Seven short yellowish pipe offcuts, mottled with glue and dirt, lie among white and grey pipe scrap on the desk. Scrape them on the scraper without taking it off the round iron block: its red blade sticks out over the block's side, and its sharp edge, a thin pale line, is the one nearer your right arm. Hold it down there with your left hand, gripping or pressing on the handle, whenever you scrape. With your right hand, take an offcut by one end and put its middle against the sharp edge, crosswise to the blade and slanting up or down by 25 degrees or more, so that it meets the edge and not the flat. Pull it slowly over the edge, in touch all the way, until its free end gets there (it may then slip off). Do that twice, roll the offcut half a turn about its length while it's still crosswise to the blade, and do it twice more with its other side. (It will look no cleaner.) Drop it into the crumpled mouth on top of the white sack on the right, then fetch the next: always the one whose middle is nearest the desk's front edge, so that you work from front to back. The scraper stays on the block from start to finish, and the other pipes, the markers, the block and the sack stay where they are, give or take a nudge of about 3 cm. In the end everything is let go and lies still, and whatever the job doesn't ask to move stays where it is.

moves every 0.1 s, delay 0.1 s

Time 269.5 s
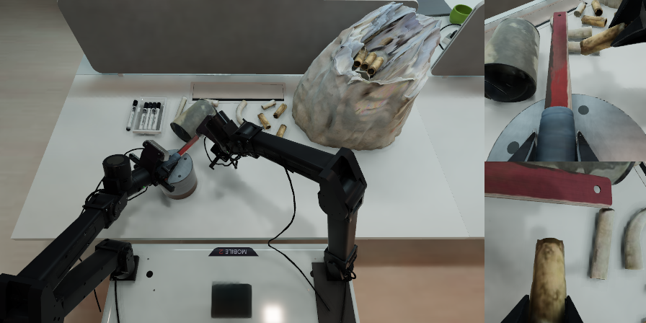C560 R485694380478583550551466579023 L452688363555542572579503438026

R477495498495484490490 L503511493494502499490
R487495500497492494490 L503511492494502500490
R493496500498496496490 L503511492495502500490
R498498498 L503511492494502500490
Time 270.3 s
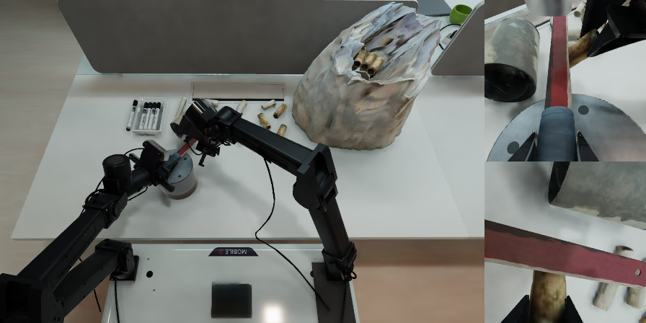C560 R477692381479587544537466587023 L452688363555542572579503438026

R501499498 L503511493494502500490
R501499499 L503511493494502500490
L503511492494502499490
L503511492495502499490
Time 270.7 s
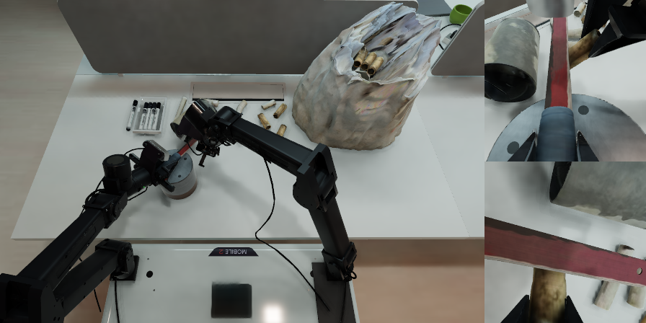C560 R478692380479588543536466587023 L452688363555543572579503438026

L503511492495502499490
L503511492494502500490
L503511493494502500490
L503511492494502499490
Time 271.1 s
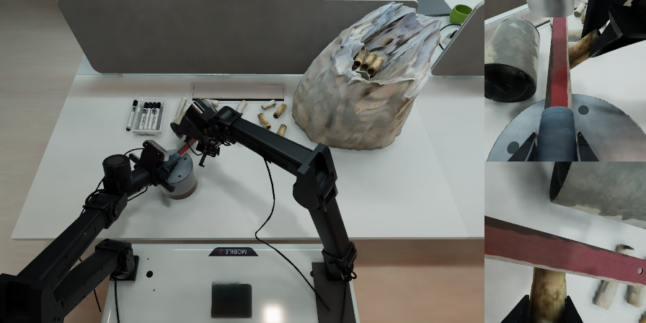C560 R478692380479588543536466587023 L452688363555542572579503438026

L503511492494502499490
L503511492494503499490
R498497501 L503511492494502500490
R497495502 L503511493495502500490
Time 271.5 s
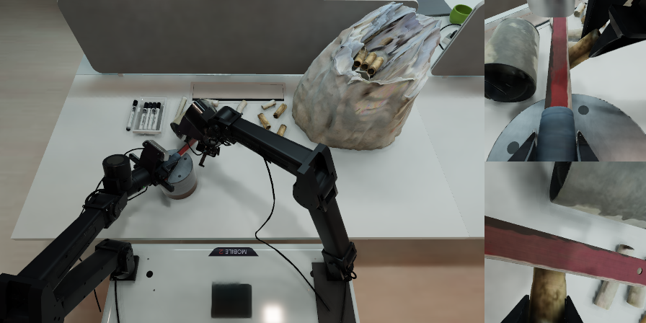C560 R477691380479588543536466587023 L452688363555543572579503438026

R496494504 L503511492495502500490
R496495504 L503511492495502499490
R497497503 L503511493494502500490
R498498502 L503511493494502500490
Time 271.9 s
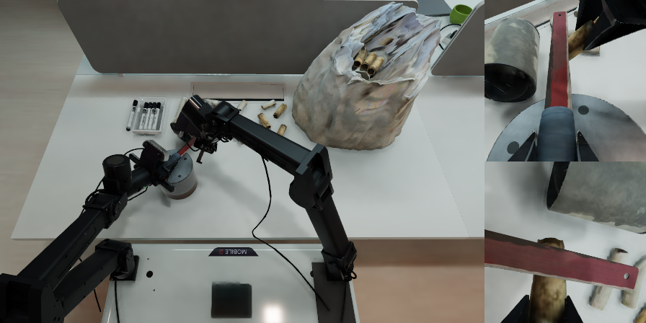C560 R476689381480588542536466587023 L452688363555542572579503438026

R499496501 L503511492494502499490
R500495501 L503511492495502499490
R503493499 L503511492495502500490
R505490497 L503511493495502500490
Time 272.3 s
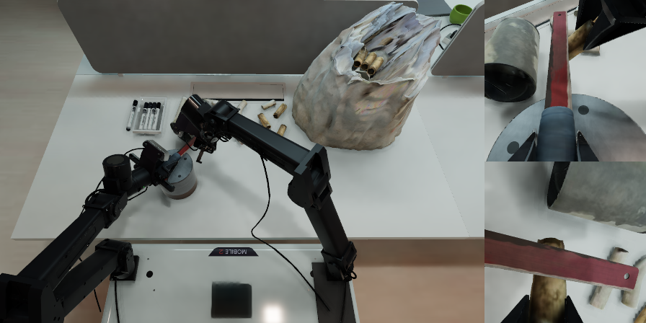C560 R476689381480588542536466587023 L452688363555543572579503438026

R506488495 L503511493494502499490
R506488496 L503511492495502499490
R506488496 L503511492495502499490
R506488496 L503511492494502500490
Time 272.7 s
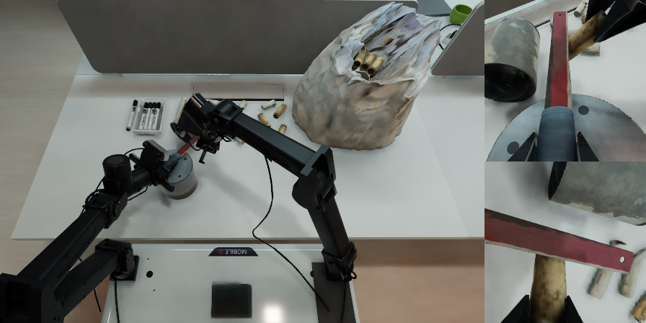C560 R479686379480589542535467587023 L452688363555542572579503438026

R506487496 L503511492494502500490
R506487496 L503511492494502500490
R506488496 L503511492495503499490
R505488497 L503511492495503499490
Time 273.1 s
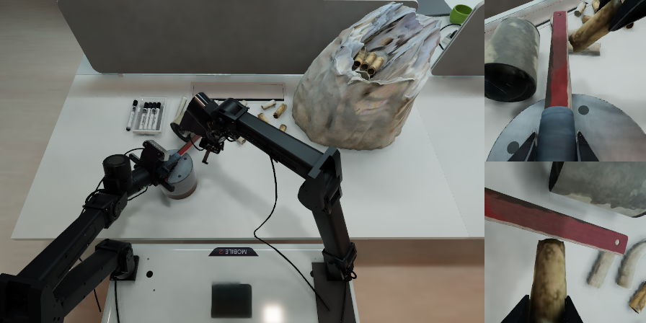C560 R482682377479588542536466587023 L452688363555543572579503438026

R507498495 L503511492495503500490
R509508493 L503511493494502500490
R508512494 L503511493495502500490
R506511496 L503511492495502500490
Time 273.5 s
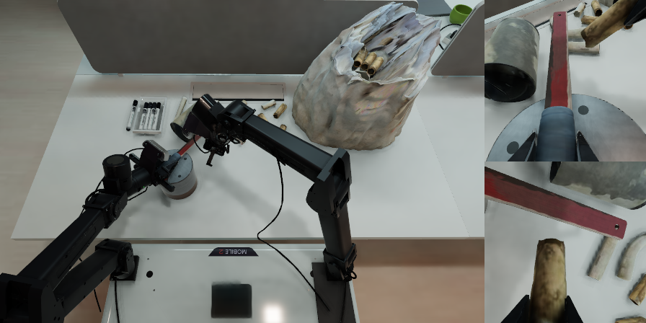C560 R485684374480588542535466587023 L452688363555543572579503438026

R497511503 L503511492495502500490
R489512509 L503511493495502500490
R482516515 L503511493494502500490
R480519517 L503511492494502500490
